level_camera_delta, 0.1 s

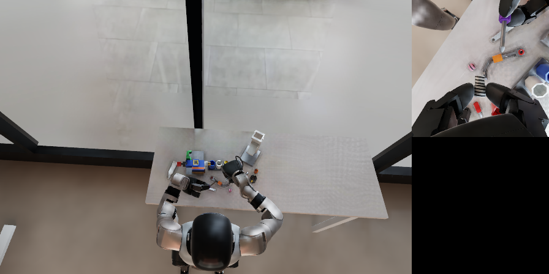R 119 1130 400, -2 99 -12, -58 9 81, 14, tips -11 72 126, -11 94 124, -47 42 59. L 18 1172 365, 97 4 -25, 8 89 46, 14, tips 5 73 122, 6 94 129, 45 42 56. Camera 1254, 1 88 48, 100 -1 0

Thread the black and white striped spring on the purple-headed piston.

R503496504500502500486i500500500 L513496498492501490486i500500500m500500500
